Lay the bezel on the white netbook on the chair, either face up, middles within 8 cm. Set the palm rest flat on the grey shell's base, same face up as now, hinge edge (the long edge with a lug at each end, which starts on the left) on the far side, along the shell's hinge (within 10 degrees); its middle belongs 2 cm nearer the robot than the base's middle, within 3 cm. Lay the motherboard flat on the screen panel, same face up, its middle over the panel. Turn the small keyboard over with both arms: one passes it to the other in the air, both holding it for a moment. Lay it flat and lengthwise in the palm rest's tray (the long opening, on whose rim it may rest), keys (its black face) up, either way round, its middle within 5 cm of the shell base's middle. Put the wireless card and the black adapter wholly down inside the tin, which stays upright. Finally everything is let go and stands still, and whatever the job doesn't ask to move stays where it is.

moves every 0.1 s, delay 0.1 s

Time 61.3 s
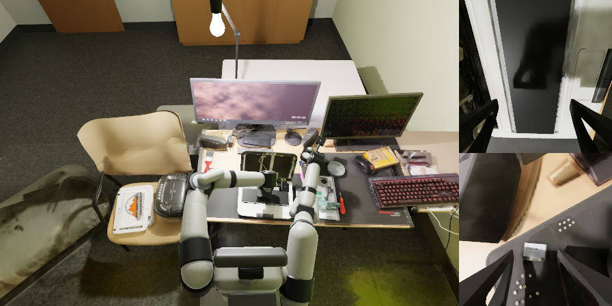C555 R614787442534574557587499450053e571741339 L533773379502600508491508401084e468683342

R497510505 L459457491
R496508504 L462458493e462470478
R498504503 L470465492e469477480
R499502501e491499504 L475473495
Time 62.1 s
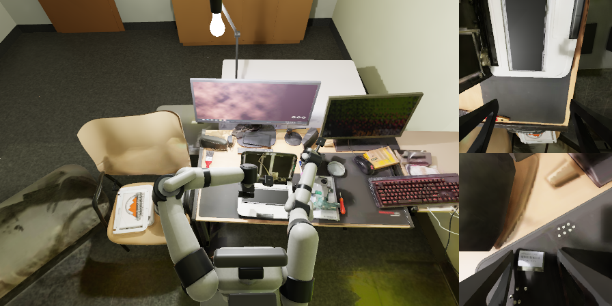C555 R615789444534574558586499450052e566739342 L514752375501600508493508401084e451667331

L500499497
R498501500 L500499497
R498502500
R499501500
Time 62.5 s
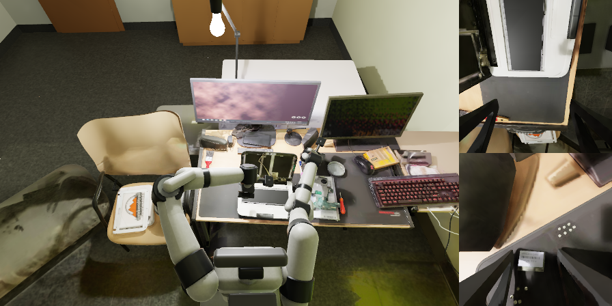C555 R614789444534574558586499450052e566739342 L514752374501600508493508401084e451667330

hold
hold
hold
hold
hold
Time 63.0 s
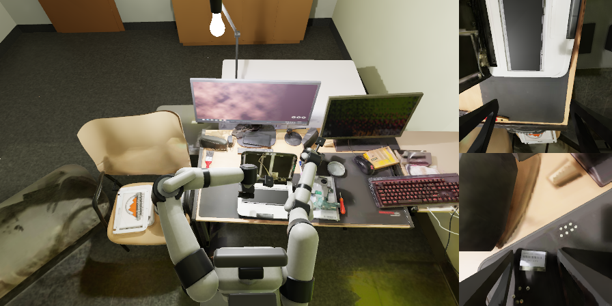C555 R614789444534574558587500450053e566739342 L514752374501600508493508401084e451667330

hold
R498500501
R498500501
R498500501500499500495
R498500501500499500495
R499500501500500500492e496498502
R499500501500500500492
R497500501500500501492
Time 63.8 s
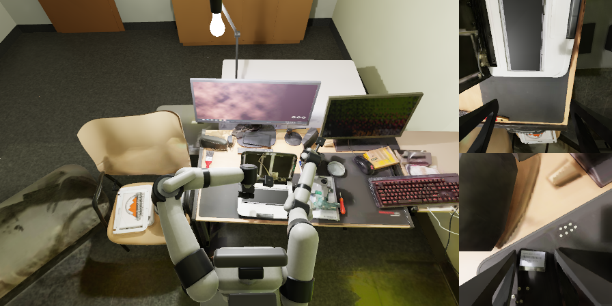C555 R614789444535573558586499450041e565739342 L514752374501600508493508401084e451667330

R497500501500499501492
R499500501500500500492
R499500501500500500492
R500500500500500500492
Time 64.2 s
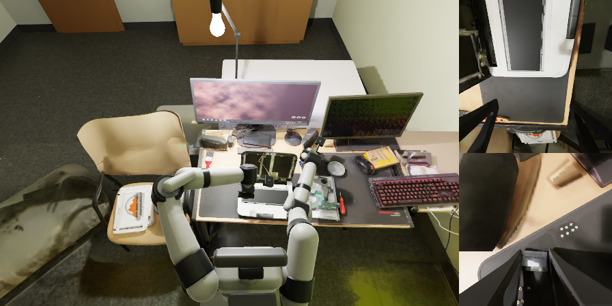C555 R614789444534573559587499450032e565739343 L514752374501600508493508401084e451667330

R500500499500500500492
R500500500500500500495
R500500500500500500495
R500494500500500500506
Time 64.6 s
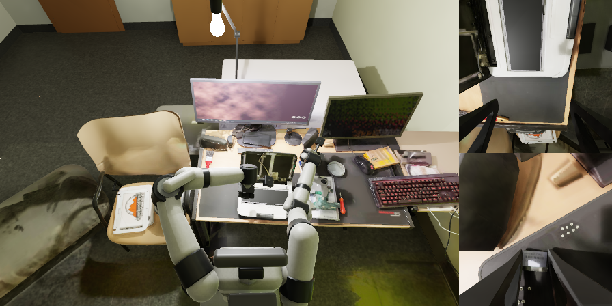C555 R614789444534573559587500450031e564739342 L514752374501600508493508401084e451667330

R501489499
R500480497
R500471495
R500475496e487505500
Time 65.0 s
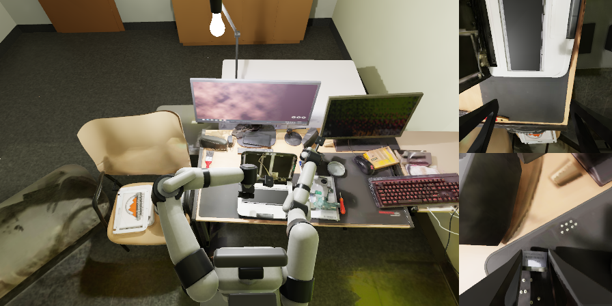C555 R612786443533575558587500451031e563740342 L514752374501600508493508401084e451667330

R501483497e487501502
R501493497
R504493499
R507494499
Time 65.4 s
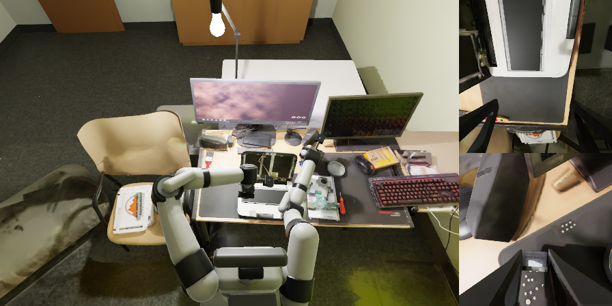C555 R610781443532574559587501451031e560742342 L514752374501600508493508401084e451667330

R507495498
R507495498
R505496499
R503498499
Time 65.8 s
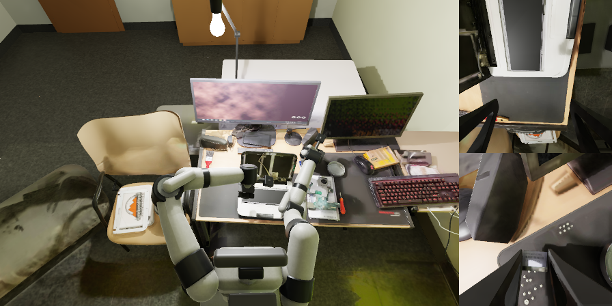C555 R611780442533574559587500451031e560742342 L514752374501600508493508401084e451667330

R502498500
R502499500
hold
R505500497
R509500494499500501500
R521500486497500502500
R530500479497500503500
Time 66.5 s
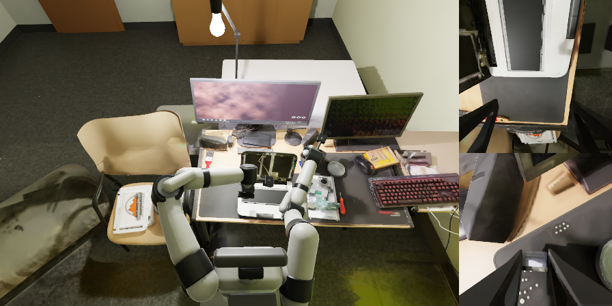C555 R613780441532575558587500451031e561742341 L514752374501600508493508401084e451667330

R538497476497501503500
R540500474496501503500
R538500474497500504500
R536500475497500504500
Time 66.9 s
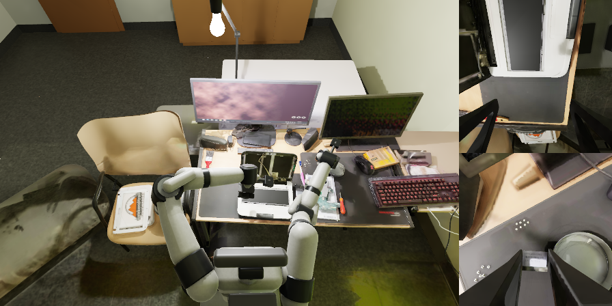C555 R628780431530579553587501450031e570742339 L514752374501600508493508401084e451667330

R530504478497500503500
R523506483497500503500
R511512492
R503518498
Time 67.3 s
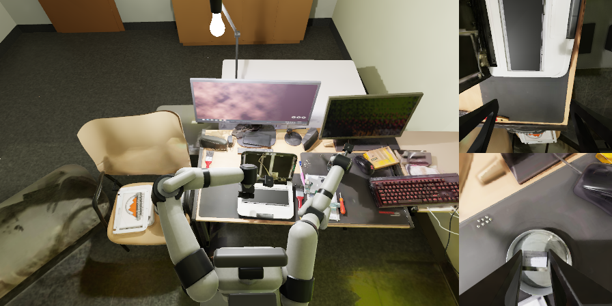C555 R641783422528583548586501450031e579741336 L514752374501600508493508401084e451667330

R499515502
R497512502
R497508502
R497505502
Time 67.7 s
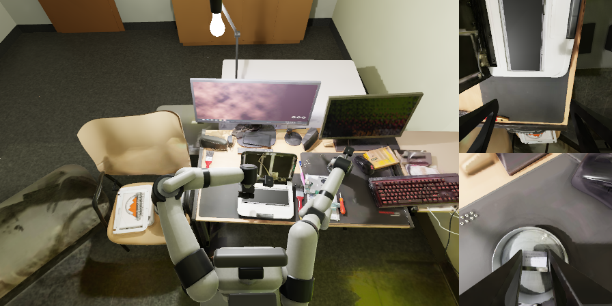C555 R641786422528583549586500450031e579741335 L514752374501600508493508401084e451667330

R497502502
R497500503
R497501503
R497501503
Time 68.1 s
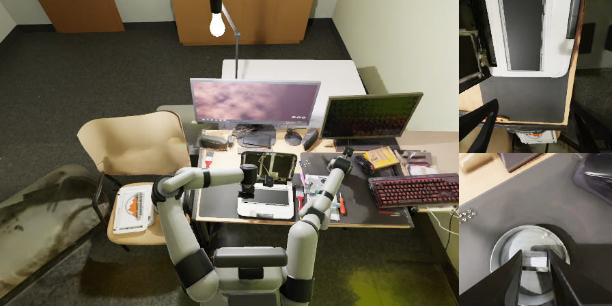C555 R641787422527583549586501450031e579741335 L514752374501600508493508401084e451667330

R498500502
hold
hold
hold
